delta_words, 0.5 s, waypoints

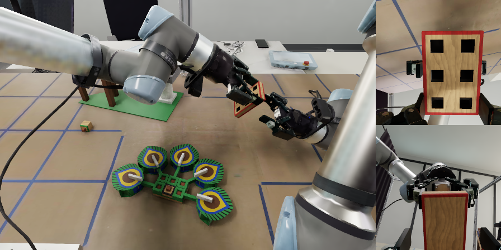R 198 353 474, -89 -46 3, 12 -17 98, 85. L 180 307 470, 83 56 0, 12 -17 98, 64. Camera 587, 0 67 75, 100 1 0

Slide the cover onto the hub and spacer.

R left 30 up 13 away 3 tipaway 0 open 1 L right 0 close 40
